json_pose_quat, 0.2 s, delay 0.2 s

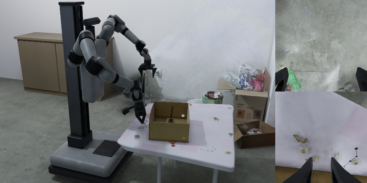R 382 -107 34, 16 8 -98, -40 92 1, 24. L 247 410 172, 0 0 -100, -100 -2 0, 89. Camera 917 -1654 830, -32 88 -34, 94 34 0
{"right": {"position": [0.382, -0.107, 0.034], "rotation": [0.088, -0.205, 0.975, 0.024], "gripper": 0.024}, "left": {"position": [0.247, 0.410, 0.172], "rotation": [0.002, -0.716, 0.699, 0.000], "gripper": 0.089}}

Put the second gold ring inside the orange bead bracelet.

{"right": {"position": [0.390, -0.125, 0.033], "rotation": [0.089, -0.214, 0.973, 0.020], "gripper": 0.026}, "left": {"position": [0.246, 0.410, 0.172]}}
